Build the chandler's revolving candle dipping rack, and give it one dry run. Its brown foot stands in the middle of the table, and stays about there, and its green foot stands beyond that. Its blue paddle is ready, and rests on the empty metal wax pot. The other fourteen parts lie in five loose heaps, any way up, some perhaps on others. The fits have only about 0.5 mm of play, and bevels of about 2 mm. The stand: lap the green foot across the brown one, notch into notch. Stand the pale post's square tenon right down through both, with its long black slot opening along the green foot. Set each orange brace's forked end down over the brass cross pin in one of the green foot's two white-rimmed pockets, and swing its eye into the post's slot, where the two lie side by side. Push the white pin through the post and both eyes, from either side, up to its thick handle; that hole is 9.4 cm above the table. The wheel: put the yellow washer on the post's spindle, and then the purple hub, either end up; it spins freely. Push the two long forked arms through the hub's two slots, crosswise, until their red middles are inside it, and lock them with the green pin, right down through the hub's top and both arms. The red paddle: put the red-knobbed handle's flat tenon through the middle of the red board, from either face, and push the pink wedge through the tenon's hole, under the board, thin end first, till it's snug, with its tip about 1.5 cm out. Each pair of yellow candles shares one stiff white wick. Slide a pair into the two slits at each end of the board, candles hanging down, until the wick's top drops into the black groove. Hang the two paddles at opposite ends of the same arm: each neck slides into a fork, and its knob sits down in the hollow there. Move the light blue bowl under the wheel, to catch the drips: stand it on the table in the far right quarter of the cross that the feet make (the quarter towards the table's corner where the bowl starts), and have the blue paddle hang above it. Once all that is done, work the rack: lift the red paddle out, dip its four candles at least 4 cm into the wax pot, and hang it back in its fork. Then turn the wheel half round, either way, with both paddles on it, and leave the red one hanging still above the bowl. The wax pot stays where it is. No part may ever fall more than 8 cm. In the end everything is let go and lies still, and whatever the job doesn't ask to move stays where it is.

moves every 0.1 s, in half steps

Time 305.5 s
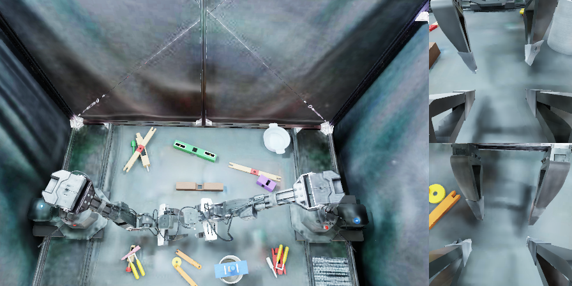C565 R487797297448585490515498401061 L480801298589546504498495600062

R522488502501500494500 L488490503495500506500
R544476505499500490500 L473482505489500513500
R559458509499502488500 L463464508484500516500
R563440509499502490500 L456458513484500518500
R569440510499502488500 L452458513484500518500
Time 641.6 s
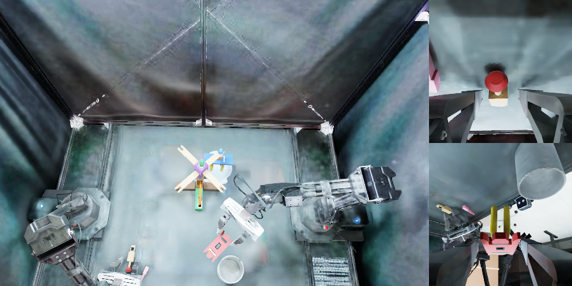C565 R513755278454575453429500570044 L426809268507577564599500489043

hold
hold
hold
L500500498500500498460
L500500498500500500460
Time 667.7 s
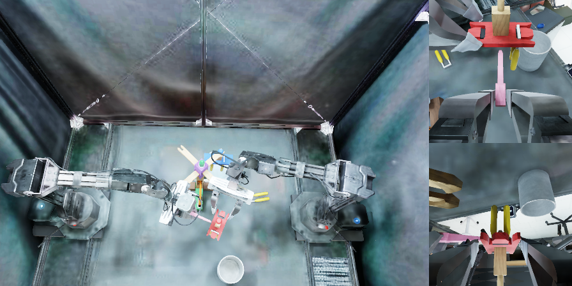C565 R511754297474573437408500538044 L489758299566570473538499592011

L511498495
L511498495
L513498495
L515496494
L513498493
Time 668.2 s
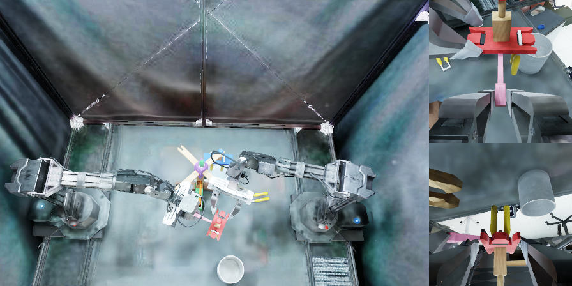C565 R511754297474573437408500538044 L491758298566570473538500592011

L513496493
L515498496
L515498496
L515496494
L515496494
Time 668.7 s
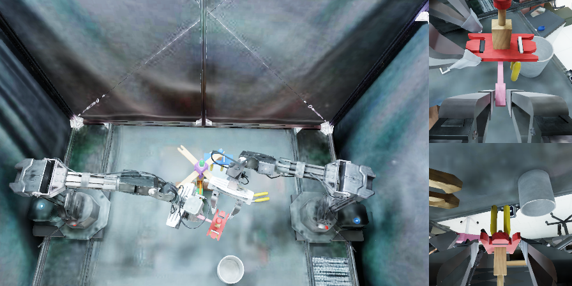C565 R511754297474573437408500538044 L494758297566570473538500592011

L513498493
L513498493
L513498491
L511498495
L511496495
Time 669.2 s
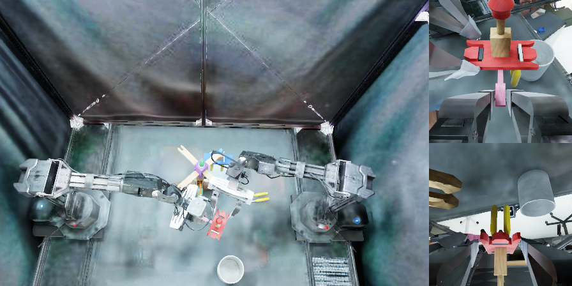C565 R511755297474573437408500538044 L497758296566570473538499592011

L511498495
L511498495
L513496493
L509496495
R496500502 L506496497
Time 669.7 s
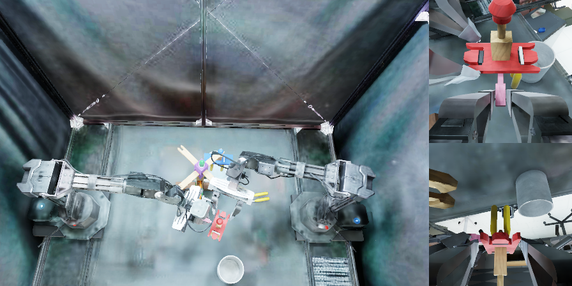C565 R511755297475574437407501537044 L499758295565571473538499592011

R496500504 L504494500
R496498504 L504496500
R496498504 L504496500
R496500504 L502496500
R496498504 L504494500
R496500504 L502496500
R496498504 L502496500502500498514
R496498504 L504494500502500498511
R496500504 L502496498500500498508
hold
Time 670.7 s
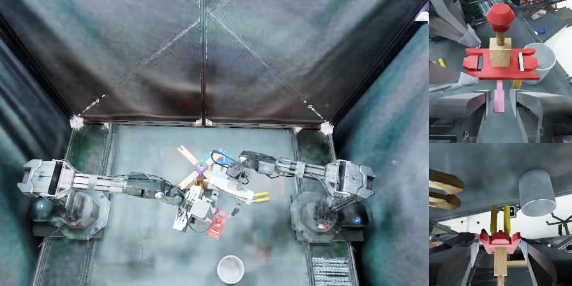C565 R511755297474573437408500539044 L500757295566570474538499592021

hold
R502500496
L487490505
L479480508
L471458511500500502500
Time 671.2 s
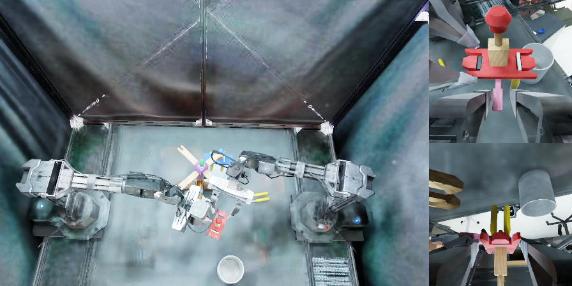C565 R511755297474573437408500539044 L499757295566570473539499592021

L466440514502500504500
L493414507503500510514
L520390498506498515514
L538394486508496515516
L541414478510494517509
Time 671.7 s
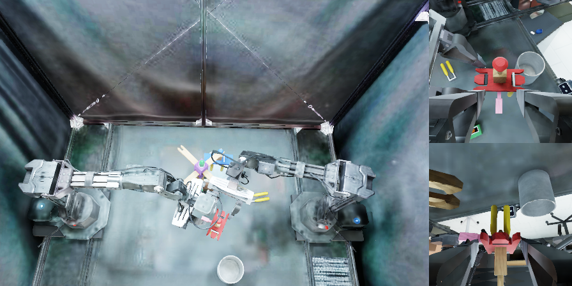C565 R511755297474573437408500538044 L500737294559577476537500593040

L534450484509496511505
L521482492508498505500
L516500498
L516502500502496500500
L510502499
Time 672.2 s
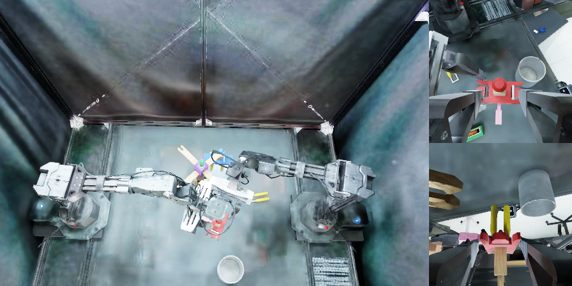C565 R511755297474573437408500538044 L505734292556580480535499593043

L504498498
hold
hold
hold
L500496502
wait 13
L504506500
L506510499500502502500
L508510499
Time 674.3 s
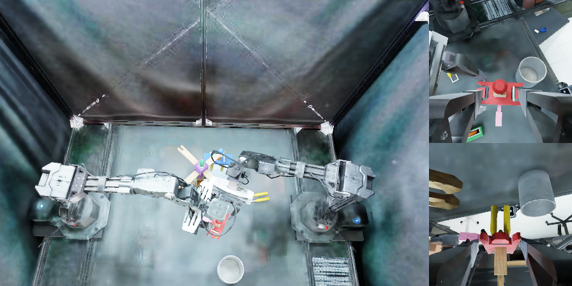C565 R511755297474573437408500538044 L506734292556581480535499594043

L508514497
L508512499
L508512497
L508514497
L508514499500504500500
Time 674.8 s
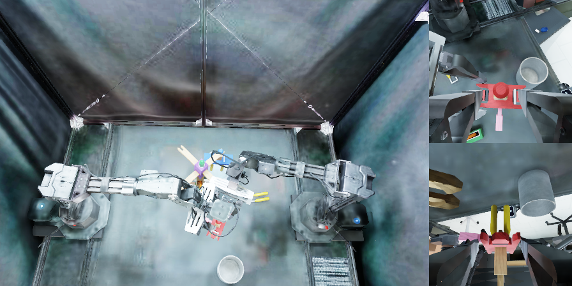C565 R511755297474573437408500538044 L507736291556581480535499594043

L508514497
L506516499
L506514499
L504508500
L502510502
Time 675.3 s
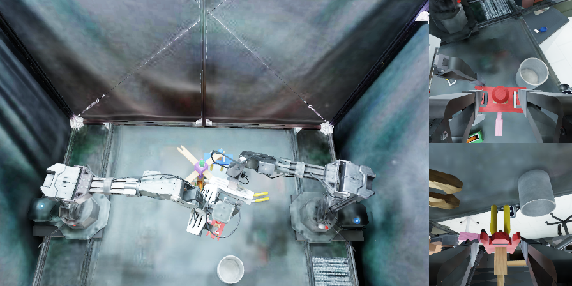C565 R511755297474573437408500538044 L509738291556581480536499593043

L500508498
L502508502
L500506500
L500506500
L500504502
hold
L498506500
hold
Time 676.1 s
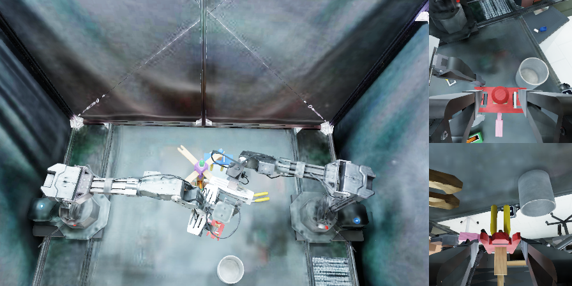C565 R511755297474573437408500538044 L509739291555581479536499593043

hold
hold
hold
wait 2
L500498500500500500460
L498498500500500500460
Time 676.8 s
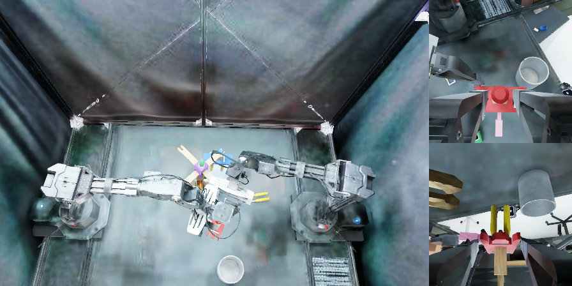C565 R511755297474573437408500538044 L509739291555581479536499593024

L500496500500500500472
L500498500500500500482
L500498500500500500482
L500498500500500500482
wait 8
R502500502500500500519
R500500500500500500519
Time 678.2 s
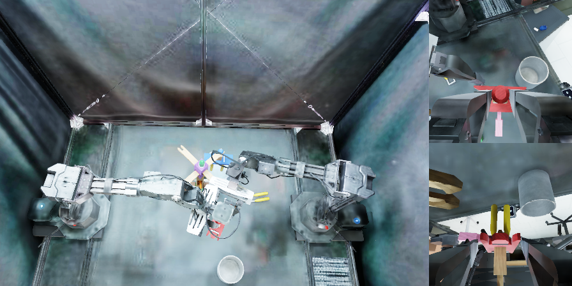C565 R511755297474573437408500538045 L509739291555581479537499593019

R500500500500500500516
hold
hold
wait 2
R505492509
R508480519
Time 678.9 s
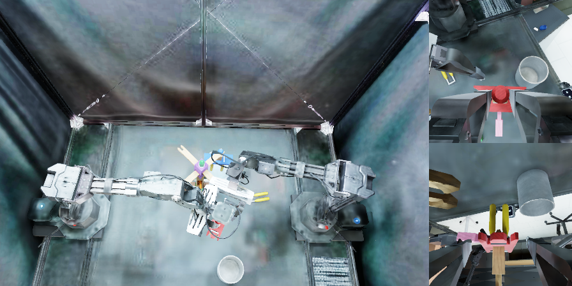C565 R511754297475573437407501538060 L508739291555581479537499593019

R513462532502502500500
R515448542504506500500
R524442541506516497500 L490498501500508500490
R530448538509526491500 L477498504500514500490
R542468537513534489500 L455500503500526500490
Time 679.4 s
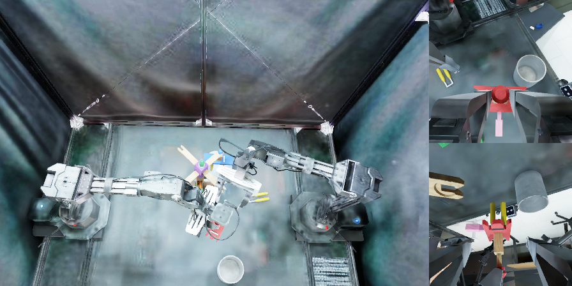C565 R516745304472577442412504548060 L507740290553581476543499590019

R554492540515538488500 L437496505500532502490
R560522541513538487500 L435492507498532502490
R562542543511534487500 L437494505498530502490
R554548538511530489500 L443496502496526502490
R552554536509528489500 L454496501496520502490
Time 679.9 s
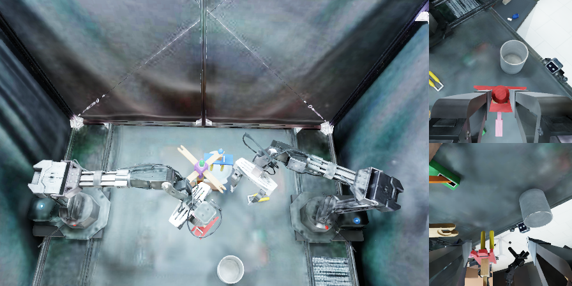C565 R528750312466584457427506569060 L497739291546581464563499578019

R552560536509526489500 L460496500498518502490
R554564536507526489500 L464496502498516502490
R539548529505520491500 L472498501498512502490
R539552527505520491500 L480498502
R543560529507520491500 L486500500
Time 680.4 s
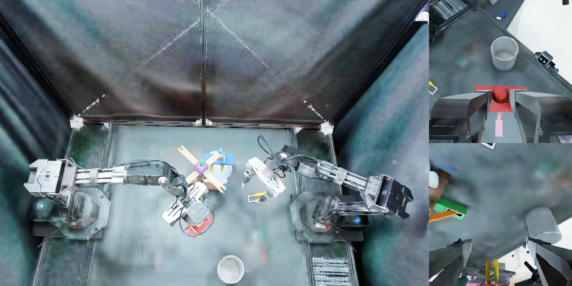C565 R538760318465588467440506580060 L493739291543581459569500572019

R551568534507524489500 L486498498
R539554527505520491500 L488500501
R540556525505520491500 L488498501
R542566525505520489500 L492500499
R547574531508524487500 L496500502
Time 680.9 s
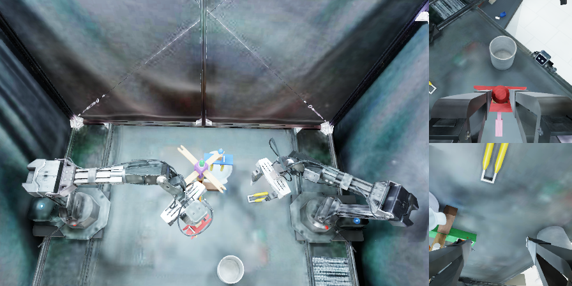C565 R546772323466591477453505588060 L491739291542581459570501572019

R536558524505518489500
R534560520505518491500
R538572520505522489500
R540582525508526487500
R532564518505518489500
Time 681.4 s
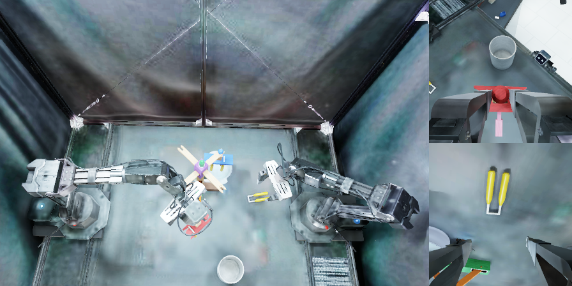C565 R553784328468594487468502595060 L491739291542581459570501572019

R527562513505514491500
R525566511503514490500
R523566509503516488500
R521558506501514490500
R518550504501508490500
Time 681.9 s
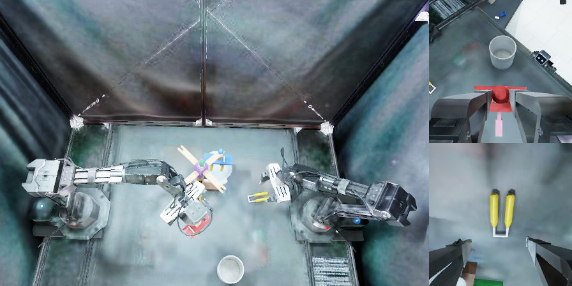C565 R556794331471595494479500598060 L491739291542581458570501572019

R516538500501504492500
R514534498499502492500
R513532495499502494500
R513534495499502494500
R511532495499502494500
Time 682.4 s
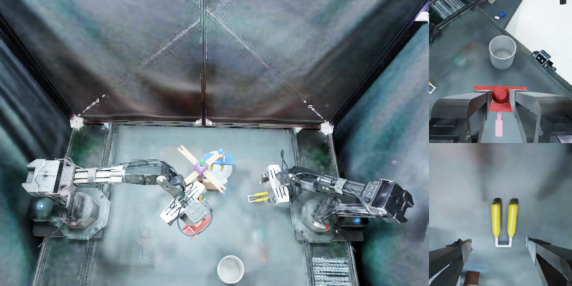C565 R557799331471596496481499598060 L491739291542581458570501572019

R511532493497502492500
R511532493497500494500
R511528493499500494500
R513522493499500494500
R513518493499498494500
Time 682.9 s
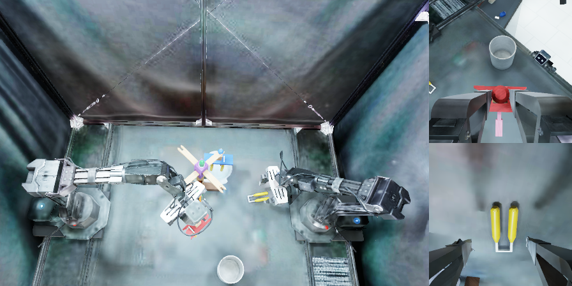C565 R557801331472596496482499598060 L491739291542581458570501572019

R513516493497498494500
R513514493497498494500
R513514493497500494500
R509512495
R506508497
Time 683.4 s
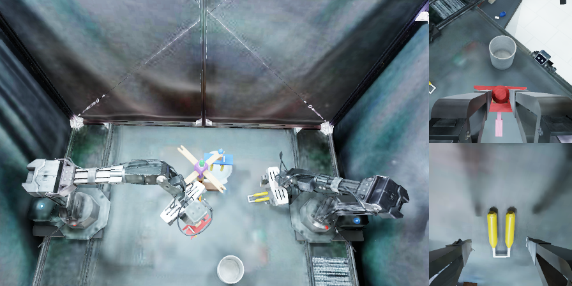C565 R558803331474596495482500598060 L491739291542581458570501572019

R504504498
hold
hold
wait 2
R498504500
R496510502
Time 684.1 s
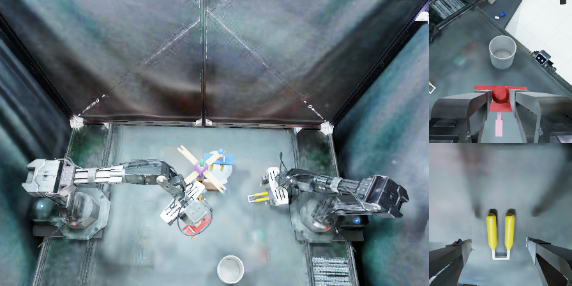C565 R558804331475597495482500598060 L491739291542581458570501572019

R498512500
R498514498
R496514498
R496512500
R498514498
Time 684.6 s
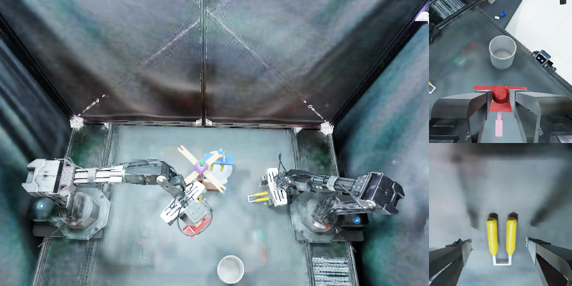C565 R558806331475597495483500599060 L491739291542581458570501572019

R498516498
R498514498
R498512496
R498512496
R498508498
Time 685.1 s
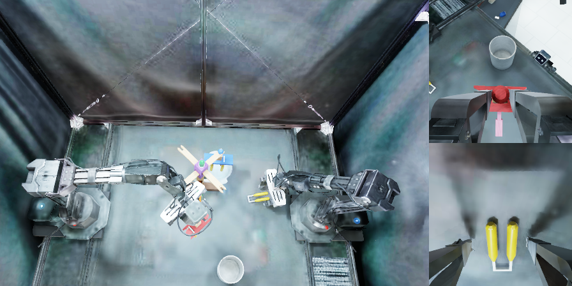C565 R557809331475597495483500599060 L491739291542581458570501572019

R498504498
hold
hold
hold
R500500498500498500460
R500500498500498500460
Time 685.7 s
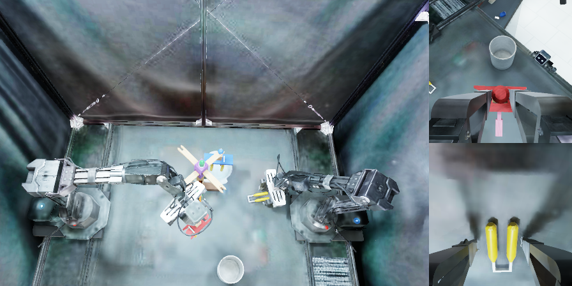C565 R557809331475597495482500598041 L491739291542581458570501572019

R500500498500498500460
R500500498500498500465
R502500498500500500465
R502500500500500500465
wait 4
R498486500
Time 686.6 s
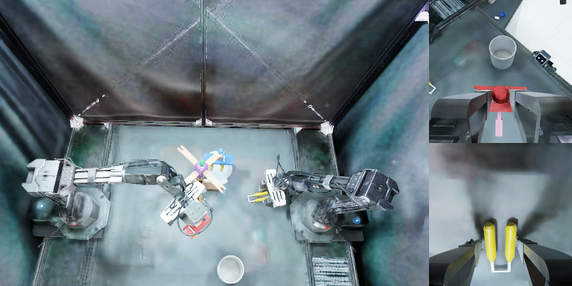C565 R557809330475597495481500598035 L491739291542581458570501572019

R498474498
R494456499500500504490
R486444500499498508490
R466442498494496519490
R455448491487492529490
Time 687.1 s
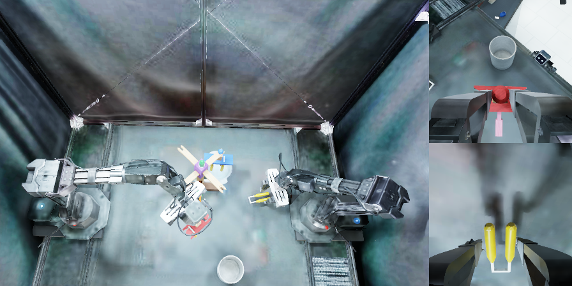C565 R556802327471595490477504597035 L491739291542581458570501572019

R445452490484492536490
R439454487481494540490
R437454485479494542490
R435456485477494542490
R437458485477494540490
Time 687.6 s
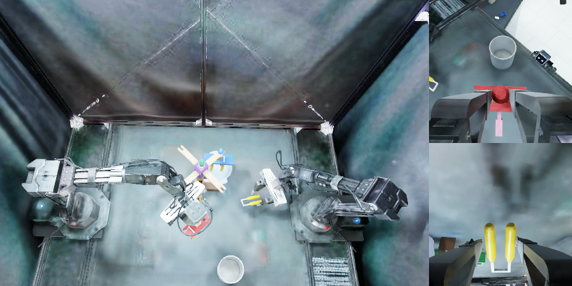C565 R546794322447580472466510593035 L491739291542581458570501572019

R437458487477494540490
R437456487477494540490
R437456487477494540490
R437456487477492540490
R439456487477492540490
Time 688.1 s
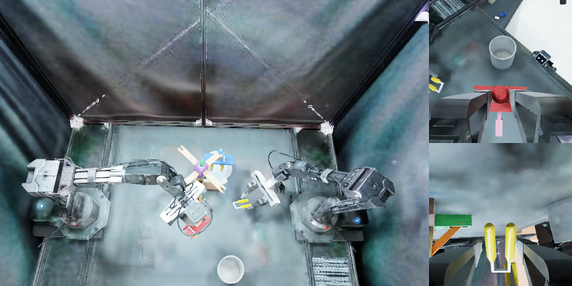C565 R534787316430556455454513588035 L491739291542581458570501572019

R439456489477492540490
R439456487477492540490
R439454485477490542490
R442456481477490542490
R441454483479490542490
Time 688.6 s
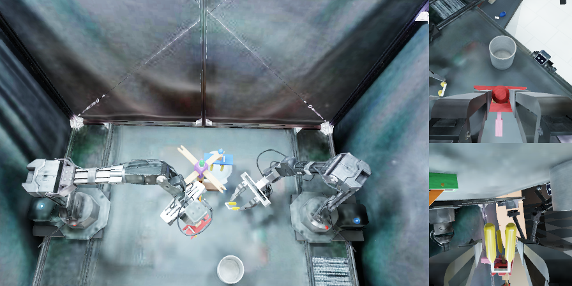C565 R523779312422526443444512582035 L491739291542581458570501572019

R442456481479488542490
R442456481479488542490
R442454481477488542490
R446454480477488540490
R448456482479488540490
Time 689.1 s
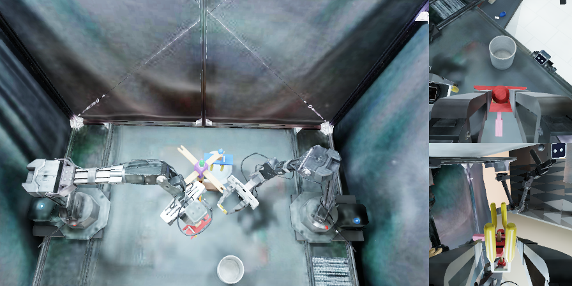C565 R511772307425494434434507574035 L491739291542581458570501572019

R463466490487492529490
R469472490491496523490
R469474488492496519490
R470474485492496519490
R474476485494496517490
